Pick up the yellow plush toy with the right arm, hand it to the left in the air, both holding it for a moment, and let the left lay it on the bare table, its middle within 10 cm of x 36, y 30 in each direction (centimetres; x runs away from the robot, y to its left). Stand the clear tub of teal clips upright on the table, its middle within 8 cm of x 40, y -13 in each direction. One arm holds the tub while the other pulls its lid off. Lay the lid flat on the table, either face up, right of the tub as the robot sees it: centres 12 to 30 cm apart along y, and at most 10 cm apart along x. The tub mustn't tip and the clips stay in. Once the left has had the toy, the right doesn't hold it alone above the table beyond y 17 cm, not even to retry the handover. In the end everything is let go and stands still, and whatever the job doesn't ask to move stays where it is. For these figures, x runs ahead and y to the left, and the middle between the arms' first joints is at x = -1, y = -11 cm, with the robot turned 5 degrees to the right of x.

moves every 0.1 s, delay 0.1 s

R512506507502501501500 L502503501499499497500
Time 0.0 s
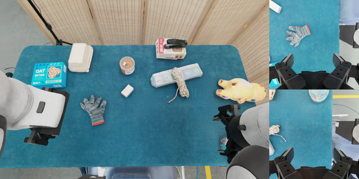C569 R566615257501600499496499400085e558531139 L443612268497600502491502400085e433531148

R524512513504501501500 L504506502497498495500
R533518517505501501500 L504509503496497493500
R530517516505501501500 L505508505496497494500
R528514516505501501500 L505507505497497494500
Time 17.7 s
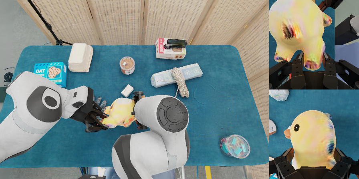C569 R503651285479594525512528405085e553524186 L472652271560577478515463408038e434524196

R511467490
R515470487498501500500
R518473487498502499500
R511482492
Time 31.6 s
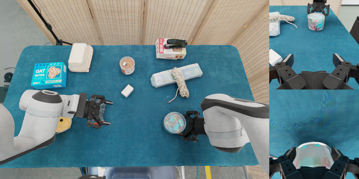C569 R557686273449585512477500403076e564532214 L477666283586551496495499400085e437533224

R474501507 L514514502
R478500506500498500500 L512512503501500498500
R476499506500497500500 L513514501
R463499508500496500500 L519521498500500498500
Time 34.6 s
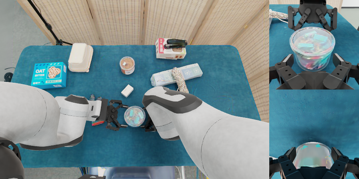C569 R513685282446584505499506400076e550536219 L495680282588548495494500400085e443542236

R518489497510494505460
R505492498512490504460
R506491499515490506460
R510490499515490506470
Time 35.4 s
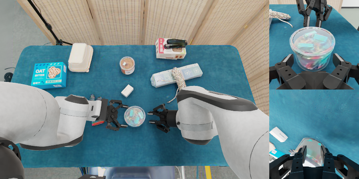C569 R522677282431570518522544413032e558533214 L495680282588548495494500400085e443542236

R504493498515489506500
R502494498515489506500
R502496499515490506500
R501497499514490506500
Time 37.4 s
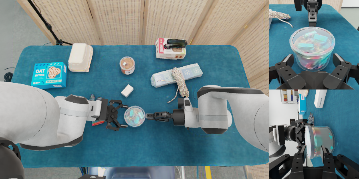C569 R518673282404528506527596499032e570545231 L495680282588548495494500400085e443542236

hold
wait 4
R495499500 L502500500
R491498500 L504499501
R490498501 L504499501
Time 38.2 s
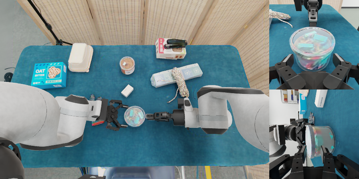C569 R517673281404527506527596499032e570545231 L495680282588548495494500400085e443542236

R493499501 L503499501
R496500501
R498500501 L502499500
R498501501500500500468 L501499500
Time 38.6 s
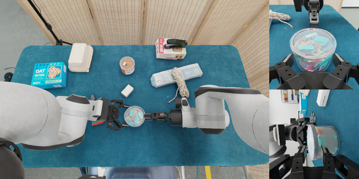C569 R515672281404527506527596499032e569545230 L496679283588548495494500400085e444542236

R499501501500500500468
R499501501500500499472
R499501501500500499482
R499500501500500500492
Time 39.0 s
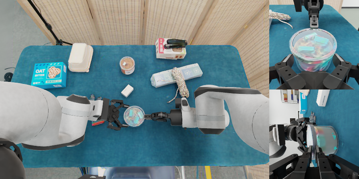C569 R515672281404527506527596499007e569545230 L496679283588548495494500400085e444542236

R499500501499500500495
R500500501500500500495
R500500501500500500495
hold
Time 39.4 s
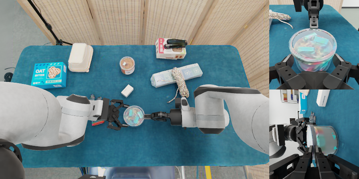C569 R515672281404528506528596499005e569545230 L496679283588548495494500400085e444541236

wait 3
R499501500 L501500500
R498500500 L502500500
R498500500 L502500500500500499488
L502500500500501499488
R498500500 L502501500500501499490
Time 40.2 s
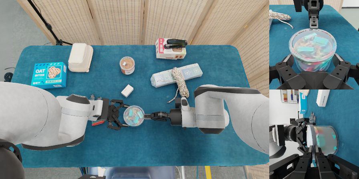C569 R515672281404527506527596498005e569545230 L496679283588548495494500400083e444541236

R498500500 L502501500500501499490
L503501500500500499490
L503501500
L503501500
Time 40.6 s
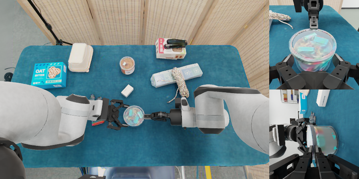C569 R515672282404528506527596498005e569545230 L496679283588547495494500400083e444542236

L502501500
L502501500
L502503500
L503505500
L502506500
R498500500 L502508500
R497499500 L502507500
R497498500 L502507500
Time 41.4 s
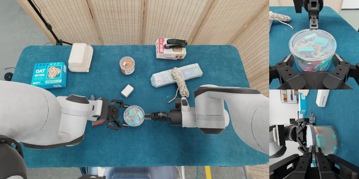C569 R515672282404528506528596498005e569545230 L496679283589546495494500400083e444542237

R496496500 L502507500
R496494500 L502507500
R495492500 L502507500
R495490500 L502507500
R495489500 L502507500
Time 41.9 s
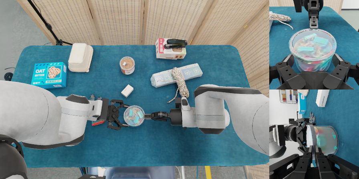C569 R515672282405529506529596498005e568544229 L496679283589546495494500400083e444542237

R494488500 L502507500
R494489500 L501507499
R494491499 L501507499
R500499498 L499505499500500502493
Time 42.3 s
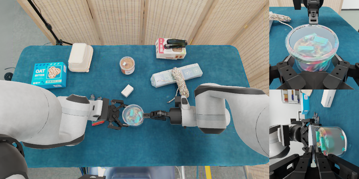C569 R513668282404527506527596499005e568542228 L497679283589545495494500400080e444542237

R502501497 L499505499500500502493
R502501498 L499505499500500502493
R501501498 L499505499
R501501498 L499505499
R501501498 L499505499
R501501498 L499505499
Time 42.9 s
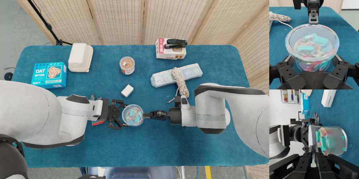C569 R513668282404527506527596498005e568542227 L497679283589545495494500400080e444542237

L499505499
L499505499
L499505499
L499505499
L499505499
L499505499
R500495500 L499504499500500502514
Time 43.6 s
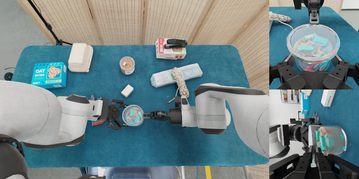C569 R513668282404528506528596498005e568541227 L497679283589545495494500400080e444542237

R500489500 L499503499
R512482500500501499495 L499502499
R525479501500501498495 L499498500
R537486499500501497495 L497497501
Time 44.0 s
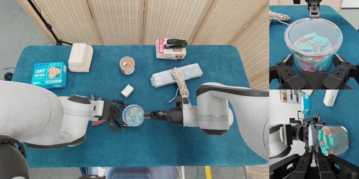C569 R515664281405529506529596499005e568539224 L497680283588547494494500400085e444542237

R538495498499500498495 L497497501
R536501498499500498495 L497497500
R524499501 L497498499
R525499501500500498495 L493497500
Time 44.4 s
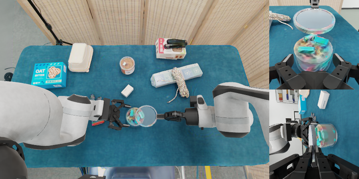C569 R530662280406534506534594498005e571537220 L498679283588547495494500400085e444542236

R529501499500500497495 L490498500
R538503500500501496495 L487497501
R536509500499501494495 L482494500
R529518500499500492495 L478492501
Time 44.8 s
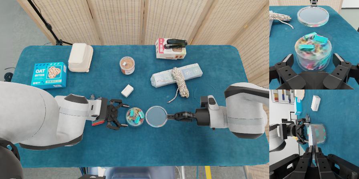C569 R543664279408539506539592498005e574537219 L494678283588547495494500400085e443541236

R518517502499499494496 L480493501
R519518502500500494496 L484485500
R524522502500500492496 L487477499
R519518501500500493496 L488477500
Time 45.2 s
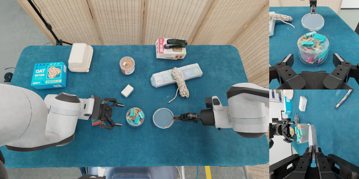C569 R552673279413550505550587497005e576539221 L488674284588547495494500400085e440539233

R507513501 L488475500
R501512503 L489474498
R501509502 L492478499
R501508503 L490475499
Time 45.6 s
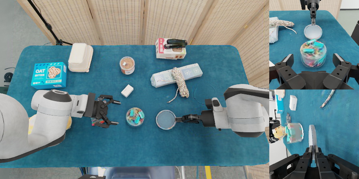C569 R554679279416554504553584498005e577541224 L485663284588547495494500400085e438533225

R502506503 L490475498
R502506503 L491478500
R502507503 L494489500
R501505503 L498504497
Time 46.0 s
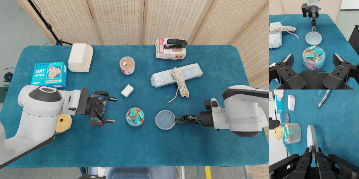C569 R555682279415553505553585498005e577543227 L482654284588547495494500400085e436529216

R501504503 L499504499
R502503502 L497500502
R502502502500501500519 L497499502
R502501502500501500519 L498500500
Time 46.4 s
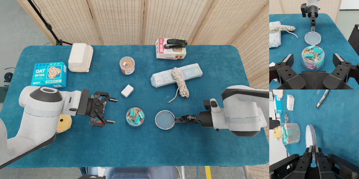C569 R554683279415553505553585498006e578544227 L482655284588547495494500400085e436529217

R502501502500501500517
R501499502500501501507
R501499502
hold
